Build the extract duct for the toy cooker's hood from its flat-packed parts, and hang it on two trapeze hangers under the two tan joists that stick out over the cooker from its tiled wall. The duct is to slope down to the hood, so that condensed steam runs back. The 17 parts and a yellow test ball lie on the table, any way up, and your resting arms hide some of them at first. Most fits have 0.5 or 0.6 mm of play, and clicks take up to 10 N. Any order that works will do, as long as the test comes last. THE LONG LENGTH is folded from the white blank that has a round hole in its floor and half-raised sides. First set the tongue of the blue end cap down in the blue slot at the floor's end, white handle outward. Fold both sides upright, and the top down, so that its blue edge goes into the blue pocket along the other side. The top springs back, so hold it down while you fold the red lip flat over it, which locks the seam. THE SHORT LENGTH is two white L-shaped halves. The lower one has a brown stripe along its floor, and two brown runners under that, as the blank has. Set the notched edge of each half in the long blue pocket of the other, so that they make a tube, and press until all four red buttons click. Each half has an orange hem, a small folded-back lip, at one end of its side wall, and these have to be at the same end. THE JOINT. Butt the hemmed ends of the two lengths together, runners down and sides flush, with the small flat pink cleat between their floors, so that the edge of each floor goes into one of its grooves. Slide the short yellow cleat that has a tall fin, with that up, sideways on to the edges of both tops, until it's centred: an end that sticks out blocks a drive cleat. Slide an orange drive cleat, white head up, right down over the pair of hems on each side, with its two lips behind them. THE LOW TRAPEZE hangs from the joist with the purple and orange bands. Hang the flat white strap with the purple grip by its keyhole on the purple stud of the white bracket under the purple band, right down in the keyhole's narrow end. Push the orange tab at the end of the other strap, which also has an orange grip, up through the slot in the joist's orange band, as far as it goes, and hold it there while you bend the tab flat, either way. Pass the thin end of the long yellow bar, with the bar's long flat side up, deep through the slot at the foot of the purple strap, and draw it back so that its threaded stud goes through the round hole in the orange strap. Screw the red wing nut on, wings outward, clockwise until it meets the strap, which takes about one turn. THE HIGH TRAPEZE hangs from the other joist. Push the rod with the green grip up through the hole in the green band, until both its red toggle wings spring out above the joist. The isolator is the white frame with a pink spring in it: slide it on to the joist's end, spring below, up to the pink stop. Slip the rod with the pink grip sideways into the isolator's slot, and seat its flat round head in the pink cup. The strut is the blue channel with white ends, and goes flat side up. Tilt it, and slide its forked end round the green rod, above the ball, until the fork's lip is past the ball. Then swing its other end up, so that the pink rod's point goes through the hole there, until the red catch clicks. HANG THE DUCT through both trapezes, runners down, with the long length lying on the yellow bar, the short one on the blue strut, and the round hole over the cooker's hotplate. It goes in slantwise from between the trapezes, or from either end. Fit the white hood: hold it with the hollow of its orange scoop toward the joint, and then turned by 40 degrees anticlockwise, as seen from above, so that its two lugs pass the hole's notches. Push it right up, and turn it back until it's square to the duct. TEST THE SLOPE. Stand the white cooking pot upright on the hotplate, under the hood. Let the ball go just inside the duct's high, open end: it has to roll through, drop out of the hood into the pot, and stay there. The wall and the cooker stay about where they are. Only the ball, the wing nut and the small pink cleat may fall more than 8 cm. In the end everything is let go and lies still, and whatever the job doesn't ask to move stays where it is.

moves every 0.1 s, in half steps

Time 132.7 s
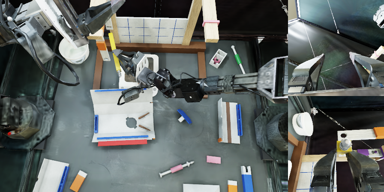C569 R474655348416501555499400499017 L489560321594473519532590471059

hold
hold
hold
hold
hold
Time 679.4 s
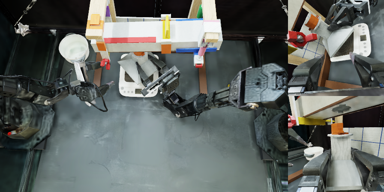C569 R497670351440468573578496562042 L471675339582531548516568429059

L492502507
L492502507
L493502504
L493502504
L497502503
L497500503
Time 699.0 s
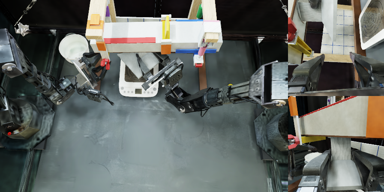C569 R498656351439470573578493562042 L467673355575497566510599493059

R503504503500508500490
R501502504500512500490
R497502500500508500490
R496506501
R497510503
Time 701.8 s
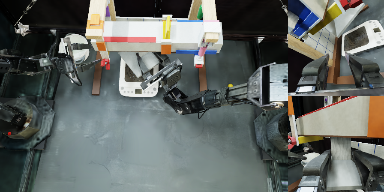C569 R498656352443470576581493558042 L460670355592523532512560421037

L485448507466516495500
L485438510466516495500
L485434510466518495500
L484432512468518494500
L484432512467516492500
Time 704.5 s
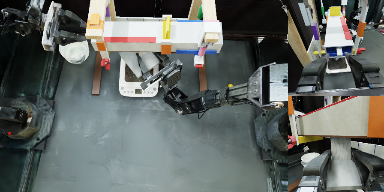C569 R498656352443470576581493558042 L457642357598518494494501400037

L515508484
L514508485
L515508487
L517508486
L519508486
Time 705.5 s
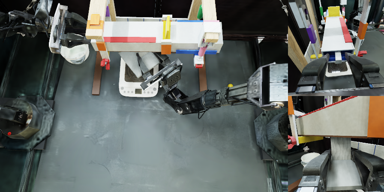C569 R498656352443470576581493558042 L461643356598518494494502400037

L502506490
L502506493
L500504494
L502502496
hold
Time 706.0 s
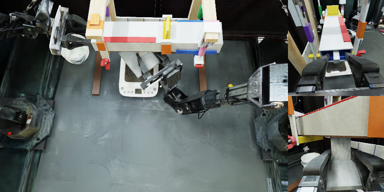C569 R498656352443470576581493558042 L461644355598518493493501400037

hold
hold
L500500500500500500462
L500500500500500500462
L500500500500498500477
L499500498500500500487
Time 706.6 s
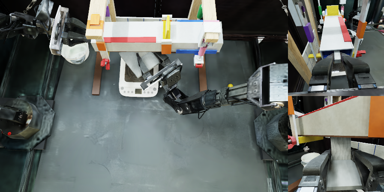C569 R498656352443470576581493558042 L461644355598518493493501400013

L500500500500500500487
L499500498501500502487
hold
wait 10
R497500500500510500490
R497500500501520502490
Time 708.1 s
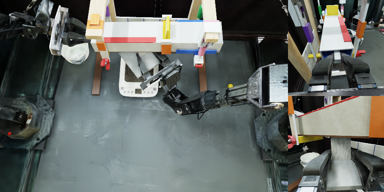C569 R498657351445470578583492555042 L461644355598519494493501400013

R496500498501526502490
R497502500501528502490
R497500500503530503490
R496500501503530503490
R497498500504530502490
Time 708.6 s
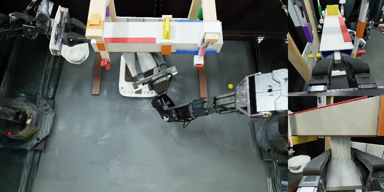C569 R498657351463468587593491536042 L461644355598519493493501400013

R496498501503528503490
R497498503503528503490
R496498501503528503490
R497498503503530503490
R497498503503530503490
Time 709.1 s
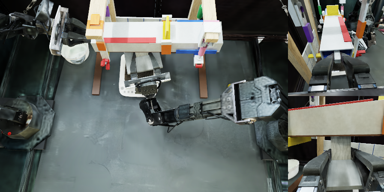C569 R497657351483465592598490514042 L461644355598519494493501400013

R497498503503528503490
R497498500501528502490
R498496504503528503490
R498496504503530503490
R498496504503520503490
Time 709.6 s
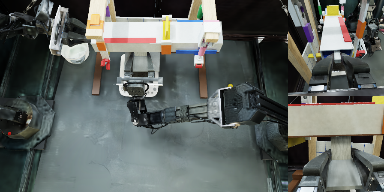C569 R497657351503463593599490493042 L461644355598519494493501400013

R498496501500508503490
R500496503
R498498504
R498496504
R498494504
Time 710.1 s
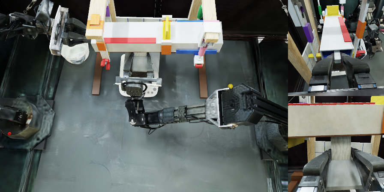C569 R497657351505463593599490491042 L461644355598519494493501400013

R500496503
R498496504
R500496503
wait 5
R500498503
hold
hold
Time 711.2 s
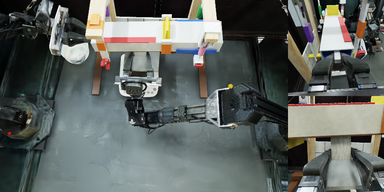C569 R497657351505464593599491491042 L461644355598519494493501400013

hold
hold
L500500500500500500525
L500500500500500500525
L501500502500500500519
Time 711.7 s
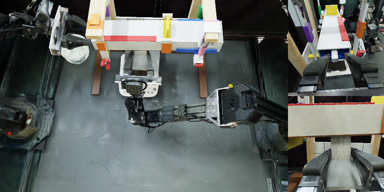C569 R497656353506464593599491490042 L461644355598519494493501400035

R499500496
R498500491
R496502493
R496502493
R498500494
R498500494
R499502496
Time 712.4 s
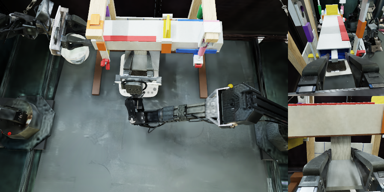C569 R497656352506464593599491490042 L461644355598519493493501400037

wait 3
R500504500
R500508500
R502512499
R502514499
R502510499
R500510500
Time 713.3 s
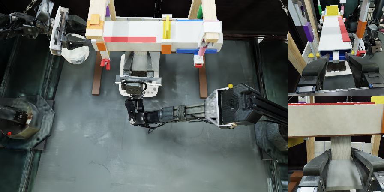C569 R497657352506463593599491490042 L461644355598519494493501400037

R500508500
R501508502
R500508500
R500508500
R500508500
R501506502
R500506500
R500506500
R500508500
R500506500
R500506500
R500504500
R500506503
R500504500
hold
hold
R501504502
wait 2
R500500500
R500498500
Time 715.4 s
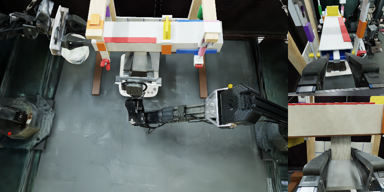C569 R497657352506463593599491490042 L461644355598519494493501400037

R500498500500500500520
R500498500500500500520
R500496500500500500514
R500494500
R501494502
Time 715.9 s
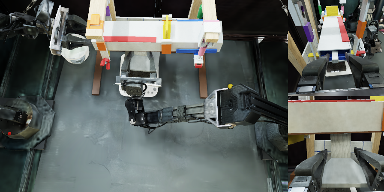C569 R497658352505463593599491490060 L461644355598519494493501400037

R500494500
R500494500
R500492500
R501494502
R500494500
R500494500
R500496500
R500494500
R500494500
R501494502
R500494500
hold
R499508474 L473494502
R498516449 L446490505
R495528427 L434486512502496499500
R491536420 L438488517504494499500
R494542423 L467492526518490500500
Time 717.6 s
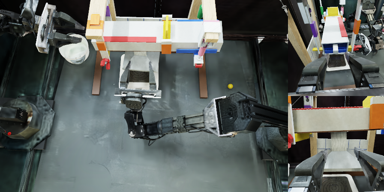C569 R496660340505463593599492491060 L451642357598518496495503400037

R496540429 L489496536531484499500
R508528448495506494500 L503500543540482500500
R515512466488510489500 L507502544538478501500
R521500487480516480500 L507506542537478503500
R524488500475518477500 L506506540535478504500
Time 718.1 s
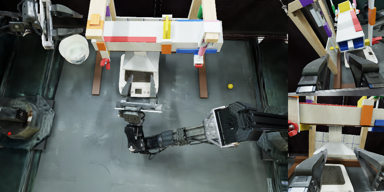C569 R498663331509470595597482485060 L451641366597518515509534406037

R524484503471518475500 L503508543535478507496
R524486503468516475500 L501510541532476509500
R523490499466514474500 L497512542532476512500
R523492499465512475500 L494512539533476514500
R524496495465510475500 L490518540530476516500
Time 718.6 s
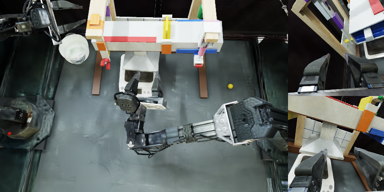C569 R503659332517491598589458481060 L451642376591519537519560423033

R525498492465508475500 L490520538529478518500
R525502489465506475500 L486524536527478522500
R526504488465506475500 L485526534525478523500
R529506488462504475500 L481528533522478526500
R528506486463502476500 L480530528521478527500
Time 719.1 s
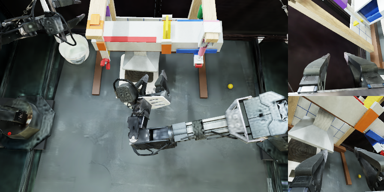C569 R509659331523514596577436491060 L448646385579524556517580442033

R531510484463500476500 L477536525519480531500
R531512484463500476500 L476538521516480534500
R532516482462498475500 L475540517515482535500
R533516480462498478500 L472542514512484538500
R537520478462498478500 L471546509507486539500
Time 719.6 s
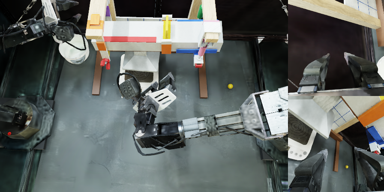C569 R516661327526536589563423513060 L443653390562534570499590457033

R538520477462496478500 L470550505506486540500
R541524477462496478500 L469550498504490541500
R543524479460498479500 L469552492500490540500
R546526476460498479500 L467552489499492541500
R547528475460498479500 L468554485496494541500
